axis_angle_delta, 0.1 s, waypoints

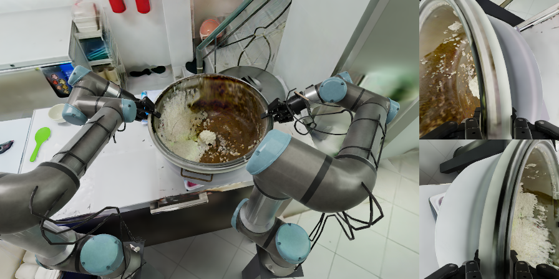R 462 -288 288, 5 77 -63, 4 63 77, 38. L 489 159 290, -4 -72 -70, 4 69 -72, 38. Camera -171 -18 1081, 56 -4 -82, -6 -100 1

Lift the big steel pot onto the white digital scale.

right position: 0.1 0.1 0.2; rotation: 0.52 -0.40 0.76 0.8; gripper: 0.0
left position: 0.0 -0.2 0.2; rotation: -0.30 -0.75 0.59 0.7; gripper: 0.0
